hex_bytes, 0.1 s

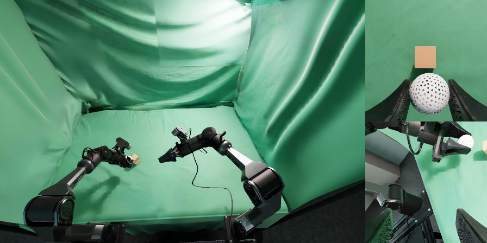R -81 645 344, -88 43 -21, 22 75 62, 65. L -292 791 412, 25 88 40, 85 0 -53, 39. Camera 896, 0 76 65, 100 1 0

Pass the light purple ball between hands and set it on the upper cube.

7FD7FE7F680080080056C7FD7F4809800800800A7A
